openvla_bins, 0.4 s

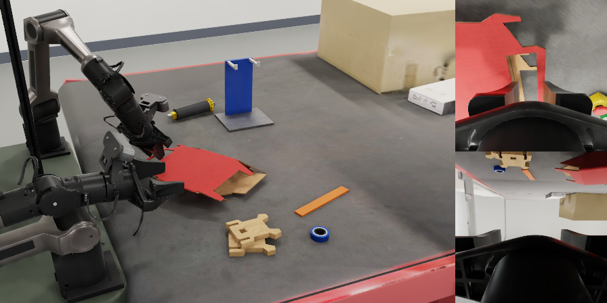R -115 51 1019, 86 -7 50, -48 -38 79, 86. L -185 3 1337, 29 62 73, -81 -24 53, 29. Camera 692, 0 -88 -47

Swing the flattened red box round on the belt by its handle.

128 128 128 128 128 128 255 128 128 128 129 128 128 82
